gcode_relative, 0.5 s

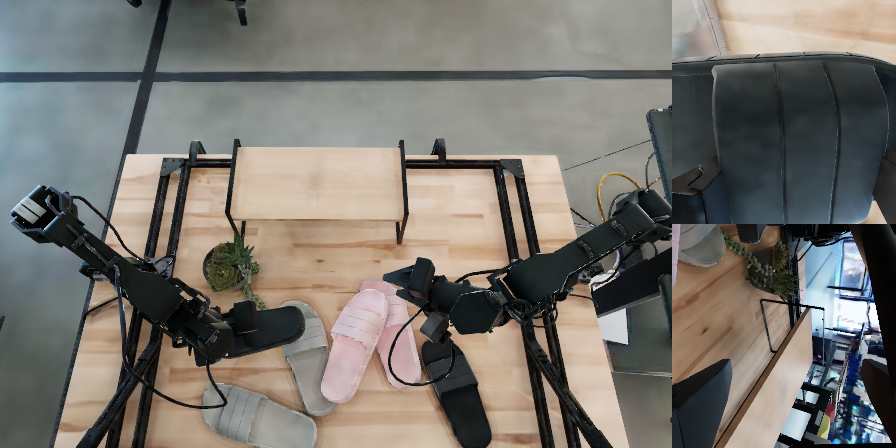R -60 -94 264, 34 83 -45, 12 43 89, 67. L -109 237 99, 2 -31 -95, -15 94 -31, 57. Camera -303 15 1047, 43 0 -90, 0 -100 0

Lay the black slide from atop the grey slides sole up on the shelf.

T1 G91 G1 X-3.1 Y7.5 Z5.9 A-0.7 B-2.6 C0.6 S65.9
T2 G91 G1 X-0.1 Y-0.3 Z13.0 A0.0 B0.0 C0.0 S35.5
